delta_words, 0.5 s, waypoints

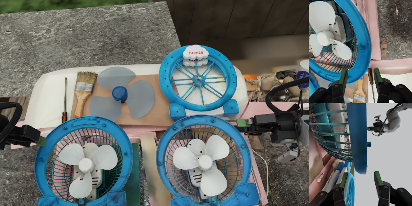R 255 746 363, -100 2 -3, -2 -99 -13, 49. L -344 720 299, 42 91 8, -91 41 7, 50. Camera 892, 0 86 51, 100 0 0

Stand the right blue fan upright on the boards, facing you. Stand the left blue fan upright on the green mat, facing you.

R right 0 open 1 L left 31 down 39 away 29 ccw 3 tipright 52 open 1
